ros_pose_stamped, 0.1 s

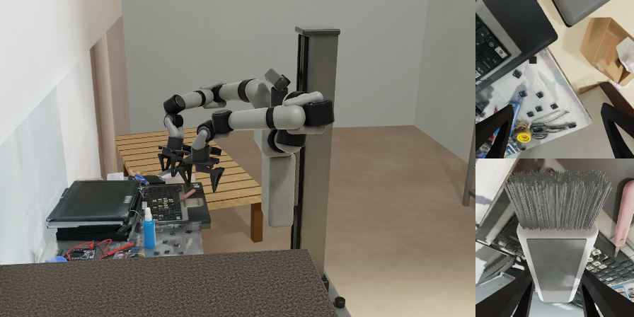R 419 -89 107, 24 22 -94, -67 74 0, 43. L 326 215 174, 0 -1 -100, -84 54 0, 89. Base. Camera 457 1825 855, -14 -93 -34, -99 15 0
right_pose: {position: {x: 0.4191, y: -0.0885, z: 0.1071}, orientation: {x: -0.356, y: 0.919, z: 0.059, w: 0.156}}
right_gripper: {position: 0.0427}
left_pose: {position: {x: 0.3256, y: 0.2153, z: 0.1736}, orientation: {x: 0.480, y: -0.877, z: 0.003, w: 0.002}}
left_gripper: {position: 0.0892}
base: {forward: 0.0000, left: 0.0000, turn_left: 0.000}

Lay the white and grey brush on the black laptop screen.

right_pose: {position: {x: 0.4396, y: -0.0824, z: 0.1140}, orientation: {x: -0.353, y: 0.921, z: 0.057, w: 0.153}}
right_gripper: {position: 0.0312}
left_gripper: {position: 0.0891}
